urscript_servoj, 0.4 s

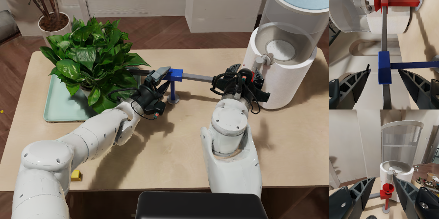R joints -80 -96 73 -112 6 42 -42, 551 -170 289, 92 -32 -21, -34 -94 -2, 43. L joints 31 -66 12 -45 13 -9 39, 656 51 140, 79 -61 1, 1 -1 -100, 67. Camera -36 37 965, 56 2 -83, 3 -100 0
servoj([-1.3882, -1.6730, 1.2809, -1.9603, 0.1060, 0.7298, -0.7368]) # right
rq_move(122) # right
servoj([0.5374, -1.1597, 0.2021, -0.7922, 0.2255, -0.1535, 0.6787]) # left
rq_move(48) # left

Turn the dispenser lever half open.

servoj([-1.3696, -1.7059, 1.2796, -1.8985, 0.0774, 0.6767, -0.7926]) # right
rq_move(84) # right
servoj([0.5371, -1.1131, 0.2053, -0.8592, 0.2276, -0.1329, 0.6773]) # left
rq_move(44) # left
